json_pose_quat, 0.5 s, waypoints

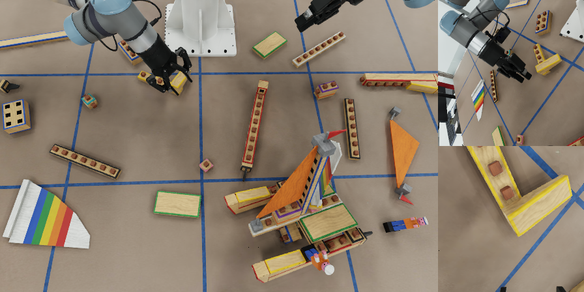R 330 -59 104, 14 47 -87, -59 74 30, 54. L 316 241 324, 24 -78 -58, -48 42 -77, 53. Camera 851 -9 816, -41 6 -91, 5 100 5
{"right": {"position": [0.330, -0.059, 0.104], "rotation": [0.142, -0.290, 0.923, 0.209], "gripper": 0.054}, "left": {"position": [0.316, 0.241, 0.324], "rotation": [0.010, 0.282, -0.842, 0.459], "gripper": 0.053}}

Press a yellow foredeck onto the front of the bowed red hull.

{"right": {"position": [0.234, -0.169, 0.068], "rotation": [0.327, -0.485, 0.786, 0.201]}, "left": {"rotation": [0.010, 0.282, -0.842, 0.460], "gripper": 0.054}}
